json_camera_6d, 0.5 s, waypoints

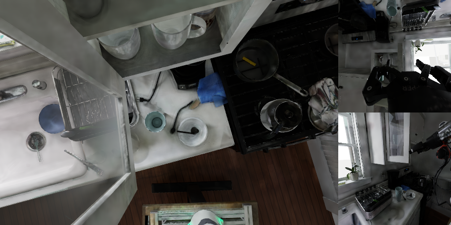R -98 244 559, -5 -89 46, -100 6 2, 89. Camera 1164, -1 -7 -100
{"arm": {"position": [-0.098, 0.244, 0.559], "rotation": [0.042, 0.456, 0.889, -0.998, 0.062, 0.016], "gripper": 0.089}}

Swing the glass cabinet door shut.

{"arm": {"position": [-0.105, 0.198, 0.551], "rotation": [0.028, 0.435, 0.900, -0.999, 0.054, 0.005], "gripper": 0.089}}
